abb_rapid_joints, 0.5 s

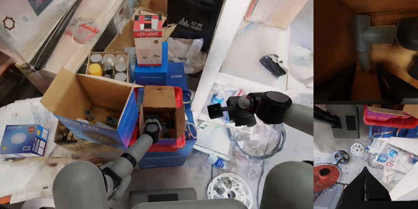R joints -49 87 -61 -143 -5 44 -63, 319 -238 375, 1 0 -100, 100 0 1, 0. L joints -3 8 -38 -73 -70 31 -49, 453 51 41, 29 0 -96, -96 5 -29, 51. Camera 44 49 1023, 48 -3 -87, -5 -100 0
T_ROB_R: MoveAbsJ [-48.9,87.4,-61.5,-143.2,-5.4,44.5,-63.3], vmax, fine, tool0;
T_ROB_R: g_MoveTo 0.0;
T_ROB_L: MoveAbsJ [-3.1,7.6,-38.2,-73.3,-70.0,31.4,-48.8], vmax, fine, tool0;
T_ROB_L: g_MoveTo 51.0;

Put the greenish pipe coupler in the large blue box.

T_ROB_L: MoveAbsJ [-2.9,6.5,-37.0,-70.7,-70.3,29.4,-46.9], vmax, fine, tool0;
T_ROB_L: g_MoveTo 40.4;
